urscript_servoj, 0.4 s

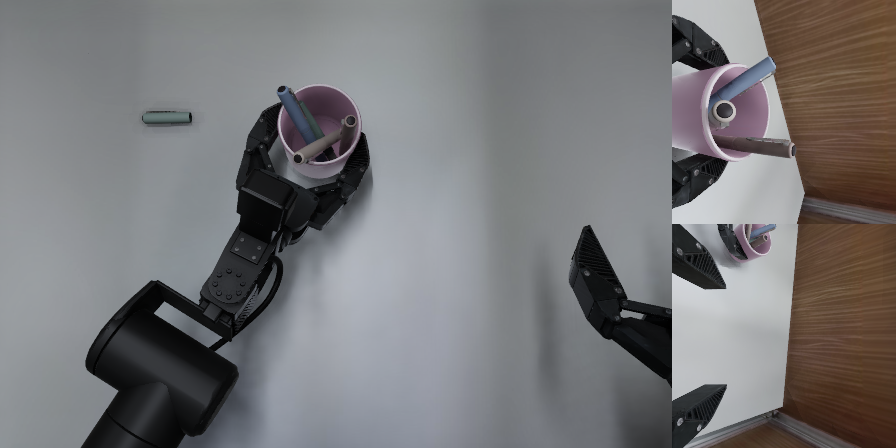R joints 25 -22 -18 -159 -57 71 -29, 378 -229 231, 82 11 -56, 14 -99 1, 108. L joints -1 20 -31 -96 12 12 6, 515 49 64, 87 -39 -31, -44 -90 -8, 88. Camera 301 14 702, 14 4 -99, 0 -100 -4
servoj([0.4406, -0.3893, -0.3181, -2.7821, -1.0012, 1.2316, -0.5051]) # right
rq_move(0) # right
servoj([-0.0211, 0.3414, -0.5445, -1.6705, 0.2035, 0.2056, 0.0968]) # left
rq_move(47) # left

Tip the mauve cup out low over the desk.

servoj([-0.0756, 0.4587, -0.7419, -1.7855, -0.0892, 0.3566, 0.2094]) # left
rq_move(143) # left
